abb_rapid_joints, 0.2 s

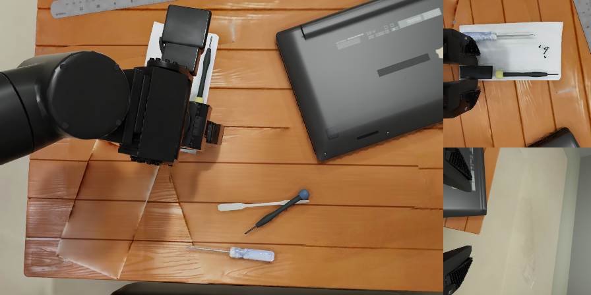R joints 7 -13 -17 -117 3 47 34, 493 -345 183, 81 20 -56, 25 -97 3, 82. L joints -68 28 -108 -78 132 30 48, 387 105 17, 6 -1 -100, -17 -98 0, 22. Camera 284 -1 836, 10 7 -99, 2 -100 -7
T_ROB_R: MoveAbsJ [7.4,-13.4,-16.6,-116.7,2.7,46.5,33.8], vmax, fine, tool0;
T_ROB_R: g_MoveTo 82.4;
T_ROB_L: MoveAbsJ [-68.5,28.2,-107.9,-78.2,131.8,29.5,48.0], vmax, fine, tool0;
T_ROB_L: g_MoveTo 22.4;

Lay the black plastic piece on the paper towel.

T_ROB_L: MoveAbsJ [-68.3,28.2,-107.8,-78.3,131.9,29.2,48.2], vmax, fine, tool0;
T_ROB_L: g_MoveTo 34.5;
